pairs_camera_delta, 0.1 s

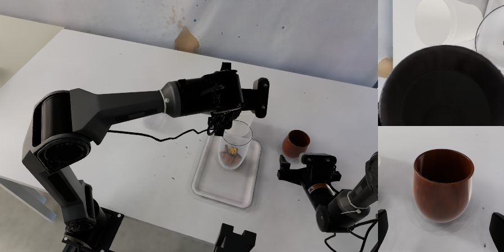R 329 101 766, 3 -47 88, 100 2 -2, 99. L 85 -60 651, 12 -2 99, -11 99 3, 79. Camera 727, 0 -60 -80

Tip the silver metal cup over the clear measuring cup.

R: position x=-2 y=+2 z=+0 rotation rx=-0.7 ry=-0.5 rz=-0.3 grip=+1 | L: position x=+0 y=-1 z=-2 rotation rx=+0.1 ry=+0.3 rz=-0.1 grip=-12
